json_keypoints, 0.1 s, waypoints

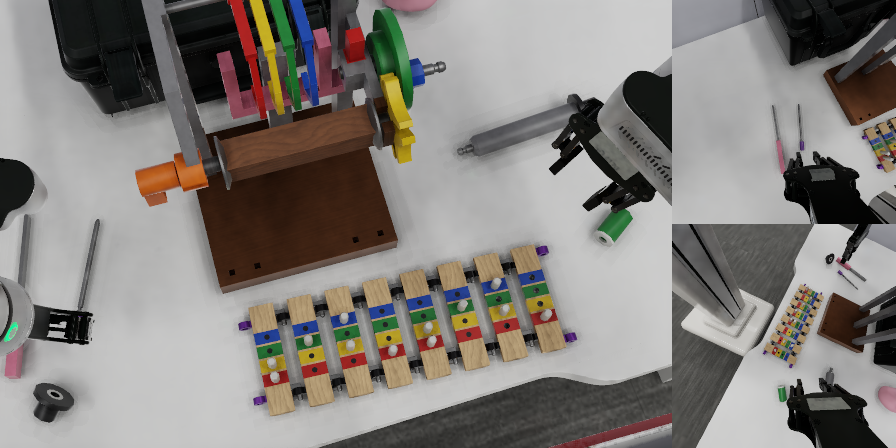R 338 -212 115, 4 27 -96, 88 44 16, 37. L 348 251 59, 17 -7 -98, -36 -93 0, 28. Camera 110 69 822, 32 -9 -94, -27 -96 0
{"right": {"points": [332.2, -244.2, 230.8, 312.3, -224.2, 110.8, 362.8, -199.3, 120.1]}, "left": {"points": [327.9, 259.4, 177.3, 339.1, 228.7, 59.3, 356.5, 273.5, 59.1]}}

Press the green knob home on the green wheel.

{"right": {"points": [329.7, -251.4, 219.1, 308.4, -241.0, 98.0, 359.1, -213.3, 105.4]}, "left": {"points": [327.9, 259.4, 177.6, 338.9, 228.6, 59.7, 356.5, 273.9, 59.5]}}
